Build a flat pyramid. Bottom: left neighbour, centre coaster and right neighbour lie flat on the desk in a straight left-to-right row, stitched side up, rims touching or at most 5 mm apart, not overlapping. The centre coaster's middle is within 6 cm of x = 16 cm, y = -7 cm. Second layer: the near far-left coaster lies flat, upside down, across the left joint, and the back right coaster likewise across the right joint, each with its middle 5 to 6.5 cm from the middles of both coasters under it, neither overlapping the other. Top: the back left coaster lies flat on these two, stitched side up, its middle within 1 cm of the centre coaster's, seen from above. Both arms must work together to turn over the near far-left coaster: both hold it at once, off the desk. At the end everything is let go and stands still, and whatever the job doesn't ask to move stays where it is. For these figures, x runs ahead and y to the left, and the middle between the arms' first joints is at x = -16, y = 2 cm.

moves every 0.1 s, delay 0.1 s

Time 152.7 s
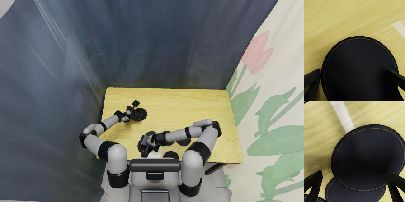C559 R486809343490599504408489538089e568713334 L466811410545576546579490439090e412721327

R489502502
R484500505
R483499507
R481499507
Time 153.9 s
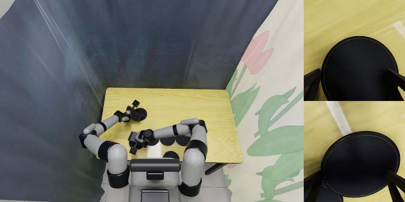C559 R467811350489599505408488537089e554721340 L466811410545576546579490439090e412721327

R498499500
hold
hold
hold
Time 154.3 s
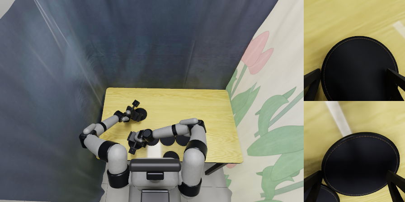C559 R466811350488599505408488537089e553721340 L466811410545576546579490439090e412721327

hold
hold
hold
hold
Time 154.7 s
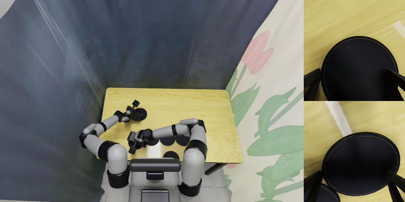C559 R466811350489599504408488537089e553721340 L466811410545576546579490439090e412721327

hold
R504499498 L497499502
R508498497 L493498505
R514487497 L494485503
R518476497 L493474501
R533468500503508506493 L493468487500510506500
R547467501504517512493 L498467477501521511500
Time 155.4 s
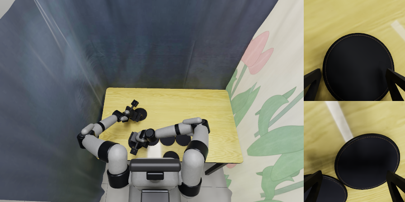C559 R470804347486599503408486538088e559717338 L465807407546577544577489438090e410718326

R556475502504524516486 L499480469500528515500
R557483502504527518490 L498490471500529516500
R553484500504528520485 L499495471499530516500
R553486496502528520491 L501494470499530515500
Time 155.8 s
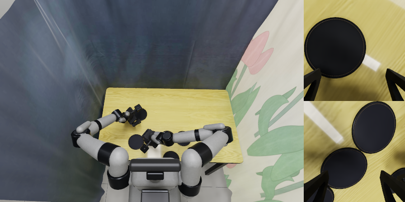C559 R488793348465592517431462561070e582708324 L465803393544587524550499413090e408706324

R551486496502526519486 L502493471499530515500
R549486497503525518492 L503493471499531515500
R535490497502518513493 L501495472500531516500
R524494497501512508500e505480481 L505494472500531515500
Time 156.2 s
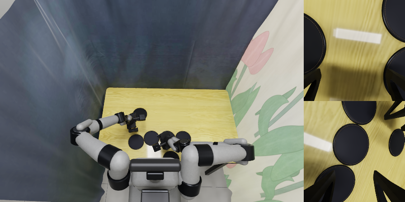C559 R506787347451580535467446577053e596701303 L464804378530595505510502401090e410698324

R509495498501506504500e499485496 L505494472499531515500
R504496503 L504494473499531515500
R501495508 L504495473500530515500
R501497504 L504496473500530515500
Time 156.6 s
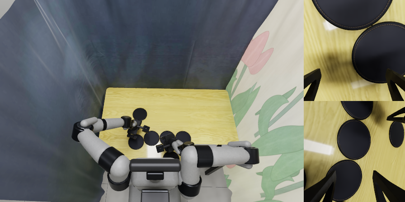C559 R509787345449577538476445580051e597697299 L465805364509599492468496405090e415692326

R501498503 L504504483500522510500
R501498503e496492505 L502511495501513506500
R501499502e495491506 L499510502502505503500
R500498502 L499507500
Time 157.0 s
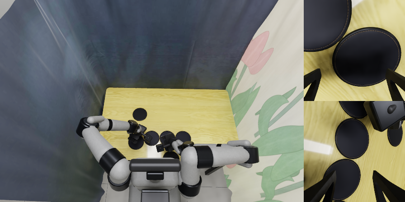C559 R510787345449577539477445580051e596696300 L467807357495599491446490416090e420691329

R499498502 L499504504
L499503506
L499501506
Re497494504 L500499506
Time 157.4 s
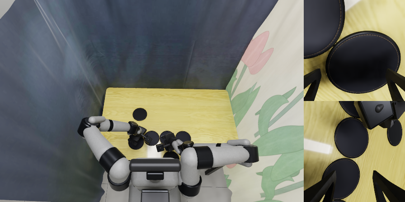C559 R510786346449577539476444579051e596695301 L467810355495599489446488417090e420692330

Re497495503 L499498507
L499498507
L499498505
L500498503
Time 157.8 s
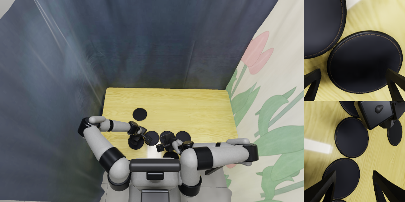C559 R510786346450577539476444579051e595694301 L467810356495599490445489417090e420693331

L500499502
L500499502
L500499502
hold
hold
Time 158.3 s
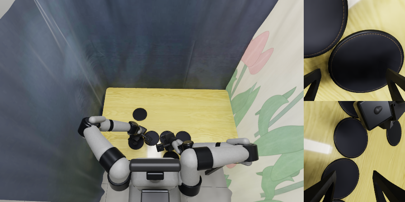C559 R510786346449577539477444579051e595694302 L467810356494599491445489417090e421693331

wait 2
L499502501
L498504503
L498504501
L500503497
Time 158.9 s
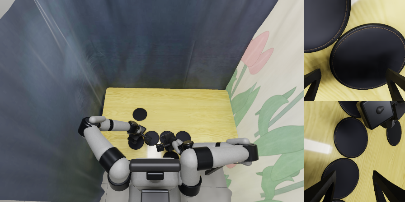C559 R510786346449577539477444579051e595694302 L465810358493599492446490417090e421693331

L497502488
L492502482
L485502473
L480500472
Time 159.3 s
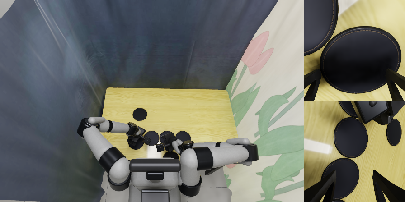C559 R510786346449577539477444579051e595694302 L464811354494599492445490417090e419692329

L482499474
L485499478
L490499486
L493499490
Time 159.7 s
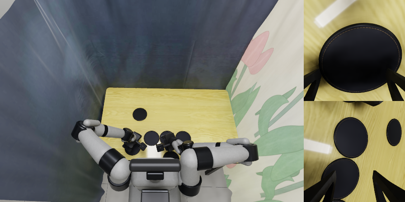C559 R510786346449577539477444579051e595694302 L457811345494599491445490417090e415690325

L497499495
L499499497e494503496
L499500498e495504497
L499501497
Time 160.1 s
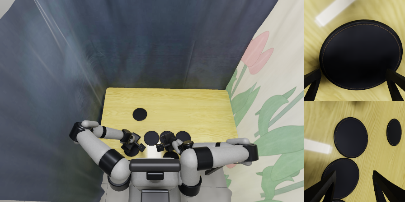C559 R510786346449577539477444579051e595694302 L456811344494600493444491417090e414689323

L500501495
L500501495
L500501496
L500501497
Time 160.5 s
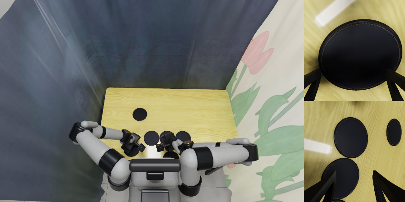C559 R510786346449577539477444579051e595694302 L456811343494600493445490417090e414689323

hold
hold
hold
L502498502
L503497504
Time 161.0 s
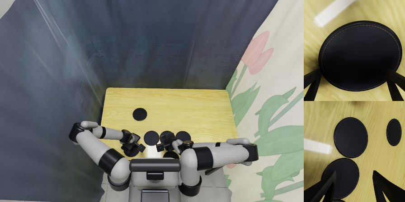C559 R510786346449577539477444579051e595694302 L456811343494599492445490417090e413690323

L506496504500504501500
L507496502500507501500
L509497501500508500500
L509497501500508500500e500501500
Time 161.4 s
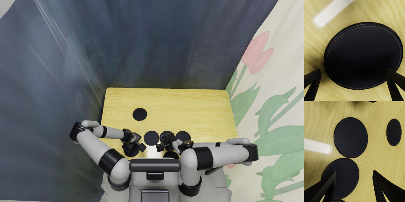C559 R510786346449577539477444579051e595694302 L457810344493599492442489419090e414689324

L504501499500506500500e497505499
L502504498
L497506496
L498505498
